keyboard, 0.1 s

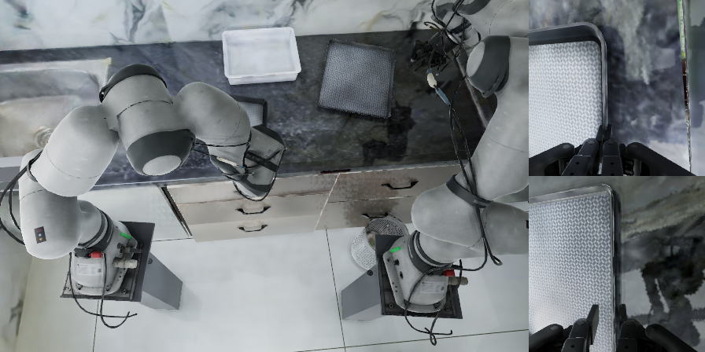R 552 1011 934, -38 92 9, 90 39 -21, 26. L -94 1097 652, -11 88 45, -9 45 -89, 4. Camera 1125, 1 90 44, 100 -1 0

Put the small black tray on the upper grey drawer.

L> x4
